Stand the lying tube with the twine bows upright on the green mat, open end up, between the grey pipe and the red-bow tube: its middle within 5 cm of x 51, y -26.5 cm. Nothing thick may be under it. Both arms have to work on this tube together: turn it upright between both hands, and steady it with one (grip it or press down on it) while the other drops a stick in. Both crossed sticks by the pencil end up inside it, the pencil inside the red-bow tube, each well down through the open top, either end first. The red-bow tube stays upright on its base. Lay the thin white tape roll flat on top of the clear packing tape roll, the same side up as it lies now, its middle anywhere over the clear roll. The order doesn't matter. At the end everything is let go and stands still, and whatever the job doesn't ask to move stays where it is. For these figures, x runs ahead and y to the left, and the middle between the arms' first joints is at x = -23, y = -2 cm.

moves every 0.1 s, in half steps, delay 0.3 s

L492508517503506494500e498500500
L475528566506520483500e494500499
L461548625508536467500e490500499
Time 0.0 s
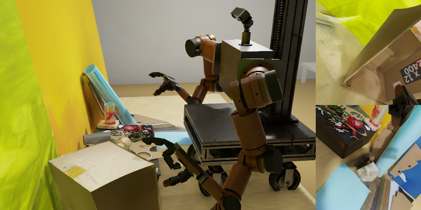C520 R498680819422562492510500400150e590673832 L503683550424565492436424492151e601680570

L462564671507548454500e486498499
L480570695501554448500e482498496
L502568695493552447500e483498494
L522562675487544452500e485498494
L535552642486536460500e486498495
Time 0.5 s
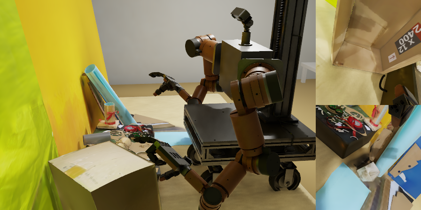C520 R498680819422562492510500400150e590673832 L496696581449584516416447512151e599680570

L534538602487526470500e488498495
L522520559490514485500e492498495
L508506521496506496500e498500498
hold
hold
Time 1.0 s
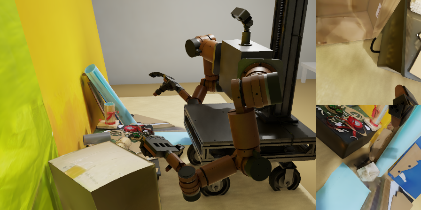C520 R498680819422562492510500400150e590673832 L503710618490598517412483544151e596679569

hold
hold
L493500511498500500500e494500501
L478502542494504499500e475496505
L460502578488510501500e451492509
L447500603481514506500e431488509
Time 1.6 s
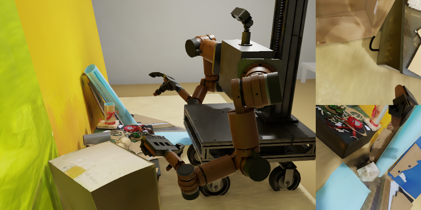C520 R498680819422562492510500400150e590673832 L503710620491598516413485546151e594679569

L444500613475516509500e421480510
L447498605470516515500e419476510
L446496591468514521500e421472508
L453494569468510521500e431470507
L461492548474508519500e445474504
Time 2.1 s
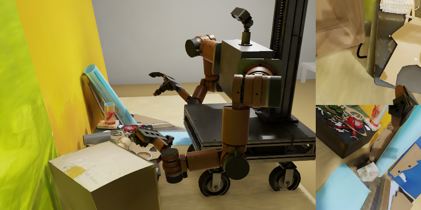C520 R498680819422562492510500400150e590673832 L491712644488599499418490557151e580676571

L473494525484504514500e466484502
L489496509495502506500e488494501
hold
hold
hold
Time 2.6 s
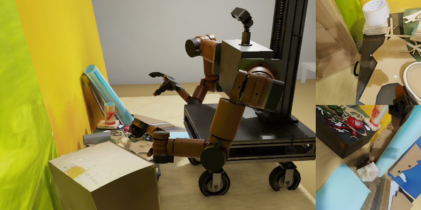C520 R498680819422562492510500400150e590673832 L481711657472594479424492564151e566670572

hold
L500506500500500500488
L502510498500500500488
L502510498
L502510500
L502508500500500500490
L500508500500500500490
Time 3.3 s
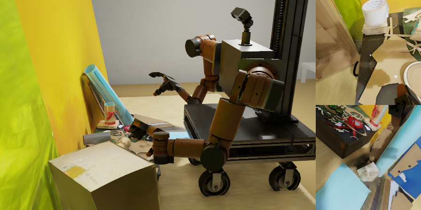C520 R498680819422562492510500400150e590673832 L481712657472594479424491565140e566670572

L500508500
L502506500
L502504500
L500504500
L500504500
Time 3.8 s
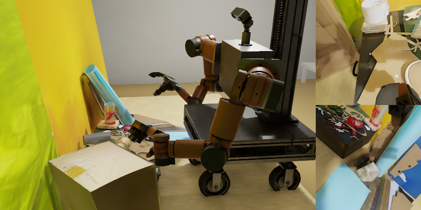C520 R498680819422562492510500400150e590673832 L481714657472594479424491565129e567670573

L500504500500500500490
L500504500498500500490
L502504500
L502504500
L500506500
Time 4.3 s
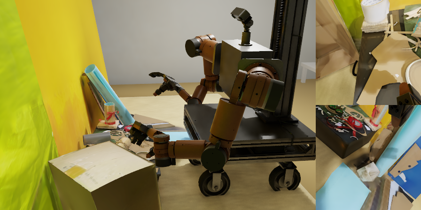C520 R498680819422562492510500400150e590673832 L481715657472594479424492565119e567671573

L500506500
L500504500
L500504500
L502504500
hold
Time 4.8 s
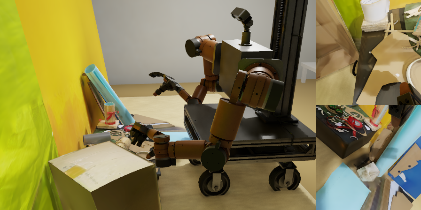C520 R498680819422562492510500400150e590673832 L481717657472593478424492565119e567671573

hold
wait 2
L500502500
L500504500
L500504500
L500504500
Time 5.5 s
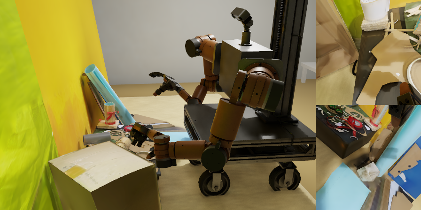C520 R498680819422562492510500400150e590673832 L482717657472593479424492565119e567671574

L500506500
L500506500
L500504500
L500504500
L500506500
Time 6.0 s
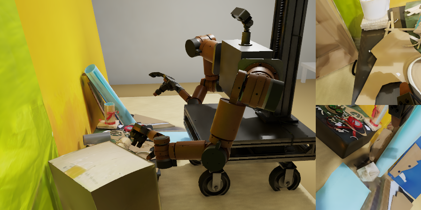C520 R498680819422562492510500400150e590673832 L481718657472593479424492565119e567671574

L500506500
L500504500
L500504500
L500506500502500498500
L500506500
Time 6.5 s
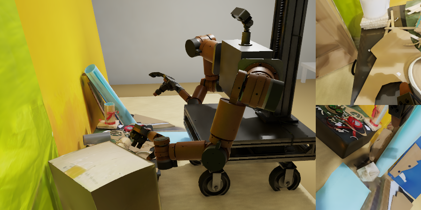C520 R498680819422562492510500400150e590673832 L481720657472593479424492565119e568671574

L500504500
L500504500
L500506500
L500506500
L500504500
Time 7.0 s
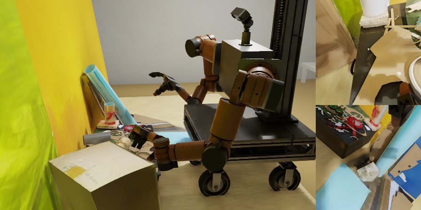C520 R498680819422562492510500400150e590673832 L481721657472594479424492565119e567671575

L500504500
L500504500
L500500500
hold
hold
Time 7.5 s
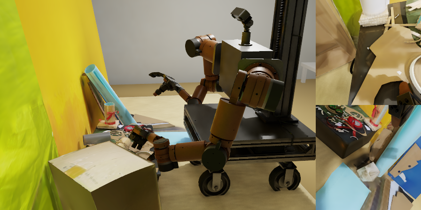C520 R498680819422562492510500400150e590673832 L482722657473594480424492564119e568671575

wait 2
L500498500
L500492500
L500494500500500500460
L500498500500500500460
hold
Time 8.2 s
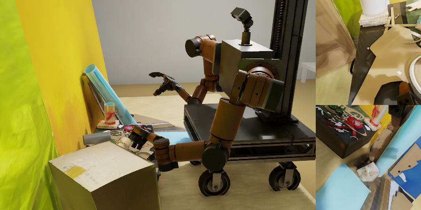C520 R498680819422562492510500400150e590673832 L482721657473594480424492564119e568671575

hold
hold
hold
hold
hold
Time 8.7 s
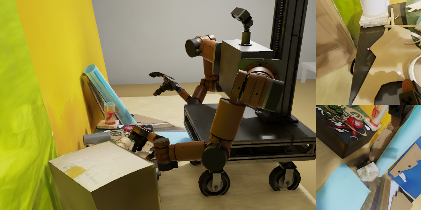C520 R498680819422562492510500400150e590673832 L482721657473594480424492564079e567671575

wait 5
L500480500
L500458498
L495436489
L494424481
L492420477
L493420475
L491420473
L491420473
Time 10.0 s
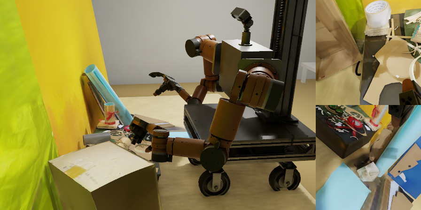C520 R498680819422562492510500400150e590673832 L481706655474594480424492564079e564670569

L493456485
L494490495
L500500500
hold
hold
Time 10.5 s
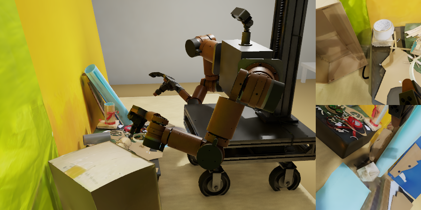C520 R498680819422562492510500400150e590673832 L480690649473594480424492564079e558667563

L478494496502494502500e497498508
L420484480503480506500e491496529
L360474457505462511500e482490556
L330472434505448511500e478482574
L334486416503442506500e477476584
L360510411504444500500e479468588
L400532421503452492500e481464585
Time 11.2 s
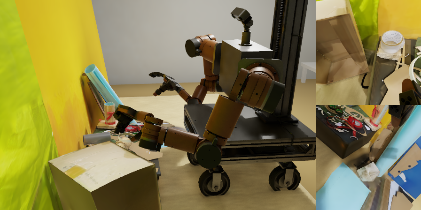C520 R498680819422562492510500400150e590673832 L457686642472593475413486547079e556665571

L439548445501462488500e484464573
L471546471501474488500e490470555
L491532489501486490500e494480534
L498510498e499492514
hold
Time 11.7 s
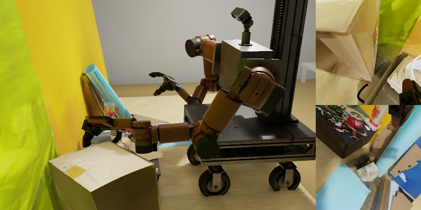C520 R498680819422562492510500400150e590673832 L429693622488593466401489504079e551657591

hold
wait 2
L500502500
L500504500
L500506500
L500506500e499510476
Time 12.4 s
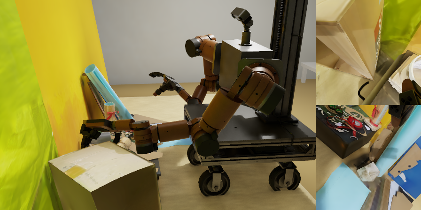C520 R498680819422562492510500400150e590673832 L428695621492594466400492500079e550655594

L500504500e499512472
L498506498
L500506500
L500504500
L500504500
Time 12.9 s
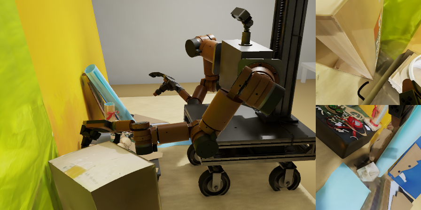C520 R498680819422562492510500400150e590673832 L428697621492594466400492500079e550656591

L500506500e500506480
L500506500e499508476
L500506498
L500504500
L500504500
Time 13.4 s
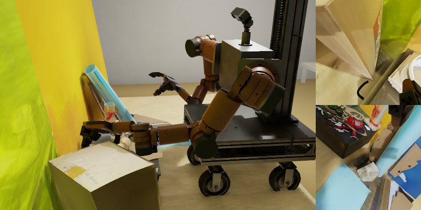C520 R498680819422562492510500400150e590673832 L428698621492594466400492500079e550657589

L500506500
L500506500
L500506500e499504486
L500500500
L500500500
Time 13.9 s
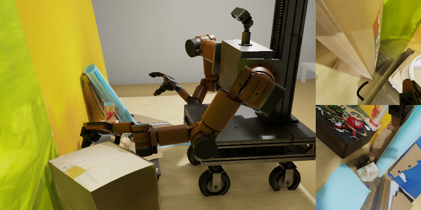C520 R498680819422562492510500400150e590673832 L428699621492594466400492500079e550657588

hold
hold
hold
L500500500500500500531
L500500500500500500531
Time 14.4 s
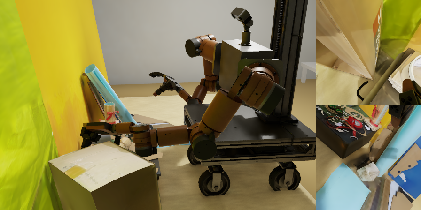C520 R498680819422562492510500400150e590673832 L428699621492594466400492500079e550658586

L500500500500500500510
hold
hold
hold
hold
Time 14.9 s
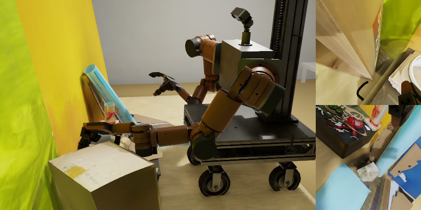C520 R498680819422562492510500400150e590673832 L428699621492594466400492500109e550658587

hold
L504466500
L508432501
L518424498
L530428501
L518460500
L504490498e501504490
Le499504488
hold
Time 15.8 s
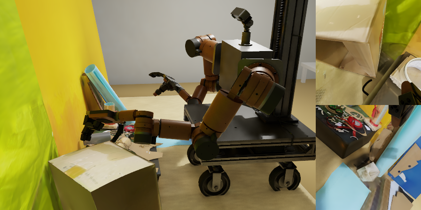C520 R498680819422562492510500400150e590673832 L433684622492594466400492500109e551658588

hold
hold
hold
hold
L501510508502498498500e502500502
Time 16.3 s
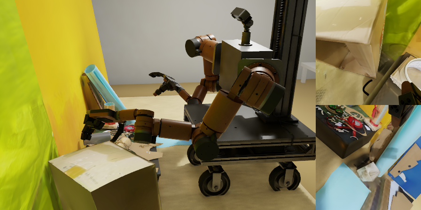C520 R498680819422562492510500400150e590673832 L433683622492594466400492500109e551659587

L511532533503494494500e509500511
L523558565503490490500e516502522
L533572592503488490500e521500530
L543572613503490494500e525498535
L549562624504494500500e527498535
L553548626506498505500e527498533
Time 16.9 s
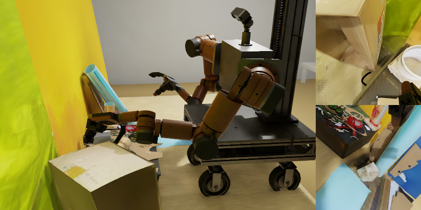C520 R498680819422562492510500400150e590673832 L436692632499595468400497494109e554659590

L552532618505502509500e523496529
L544516595505504509500e518498522
L530508557503504506500e511498513
L512502521e504500504
L504502504
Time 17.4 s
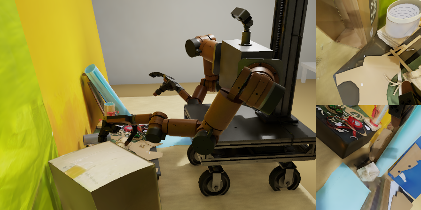C520 R498680819422562492510500400150e590673832 L449705663498596473401495489109e560659598

hold
hold
hold
L500514502e492498495
L500546504e479492488
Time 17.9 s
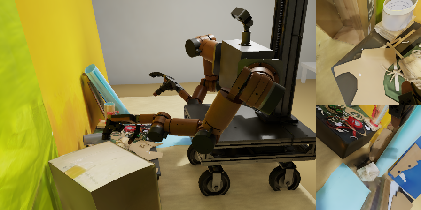C520 R498680819422562492510500400150e590673832 L452706668495597474401493491109e561658599

L498564500e470488483
L499552494e475490487
L498522496e490496495
L498504498
hold
hold
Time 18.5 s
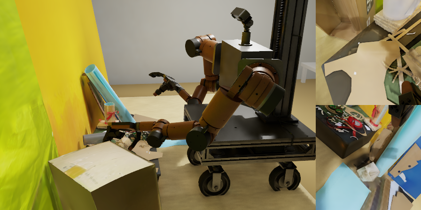C520 R498680819422562492510500400150e590673832 L452717668496597474401493491109e557657597

hold
L500500500500500500460
L500500500500500500460
L500500500500500500483
L500500500500500500485
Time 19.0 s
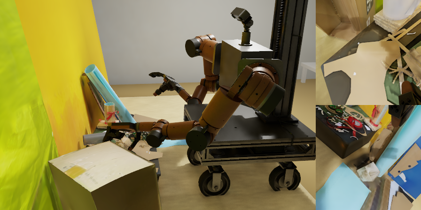C520 R498680819422562492510500400150e590673832 L452717668495597474401493491089e557657597

L500500500500500500495
hold
hold
hold
hold
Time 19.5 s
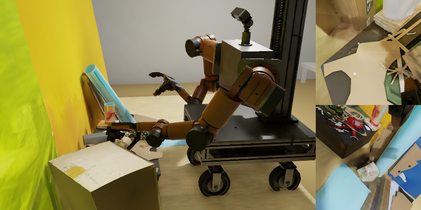C520 R498680819422562492510500400150e590673832 L452717668495597474401493491054e557657597

hold
L500484500
L502470500
L502466502
L500466500
L500480500
L500496500
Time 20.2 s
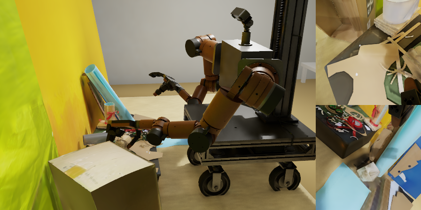C520 R498680819422562492510500400150e590673832 L452713668495596474401493491053e558658597

hold
hold
Le498500498
L502498498500502498500e498502496
L503494494500502496500e499504492
L505492492504502496500e503506490
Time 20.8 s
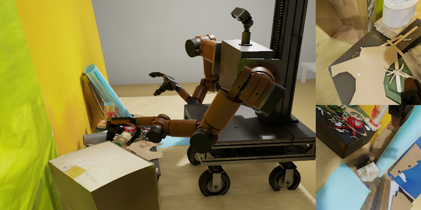C520 R498680819422562492510500400150e590673832 L452709668496597474401493491053e560659598

L507488491504504496500e503510486
L513486495505506494500e504510484
L512480497505508494500e504510482
L516474500506510497500e504512480
L522468502508514499500e508516477
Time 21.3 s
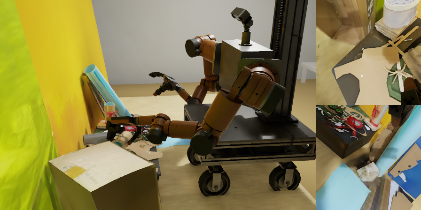C520 R498680819422562492510500400150e590673832 L453707666498597476400496494053e560660595

L527464507510518499500e509516475
L533456511512522501500e507514475
L535450514512524503500e507514473
L540444518514526505500e507512473
L544436519513526509500e509514473
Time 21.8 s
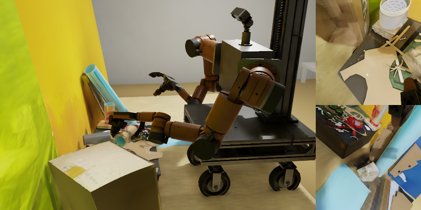C520 R498680819422562492510500400150e590673832 L459698667496599484400497508053e562664589

L546434519513526511500e511512475
L550428517514528516500e511512475
L553428516516528516500e511512475
L553430514516526516500e508510477
L551434511514522516500e508508479
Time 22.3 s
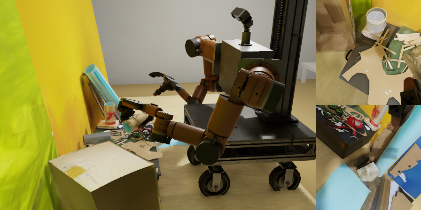C520 R498680819422562492510500400150e590673832 L470680672484599498407485532053e564667582

L550438507514522516500e506506481
L542446504513518513500e506506483
L536456504509514511500e505504486
L528470501507510509500e505504490
L516484500504506504500e505502494
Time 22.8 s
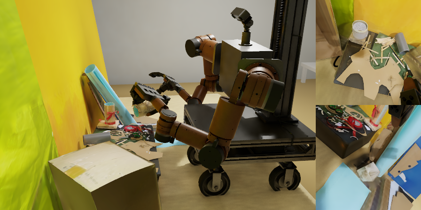C520 R498680819422562492510500400150e590673832 L484661675470594518420465549053e567670576

L508496501e500500498
hold
hold
hold
hold
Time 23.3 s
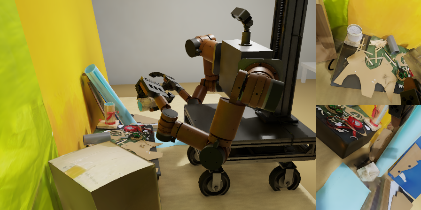C520 R498680819422562492510500400150e590673832 L488655676466591524426458552053e567670575

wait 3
R488500495498498500500e494502501
R456496477494490499500e474504503
R416490455490478501500e449506507
R382480433486468501500e427506510
R363464409484462502500e406504510
